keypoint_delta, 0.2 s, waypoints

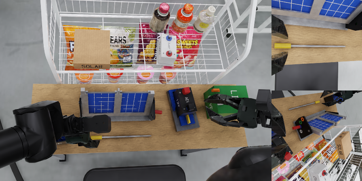R 360 754 213, -73 62 29, 38 1 93, 30. L -12 897 125, 42 91 2, 6 0 -100, 31. Camera 854, 13 94 32, 99 -14 0

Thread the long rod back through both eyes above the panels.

R500500501 L500507501500499492499501501
